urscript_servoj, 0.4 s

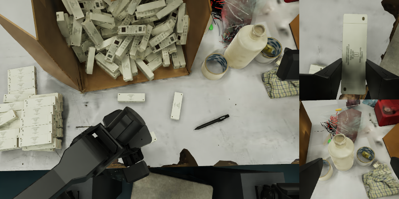R joints -1 68 73 -43 -1 0, 350 -316 297, 79 -1 -62, -2 -100 -1, 86. L joints -47 73 49 -46 8 19, 167 94 100, 13 -34 -93, -93 -38 1, 23. Camera 113 55 769, 27 -1 -96, -3 -100 0
servoj([-0.0210, 1.1929, 1.2773, -0.7490, -0.0140, 0.0061]) # right
rq_move(0) # right
servoj([-0.8253, 1.2819, 0.8539, -0.8002, 0.1391, 0.3320]) # left
rq_move(187) # left

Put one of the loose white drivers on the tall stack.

servoj([-0.4987, 1.0635, 0.9946, -1.1928, 0.2084, 0.5290]) # left
rq_move(226) # left
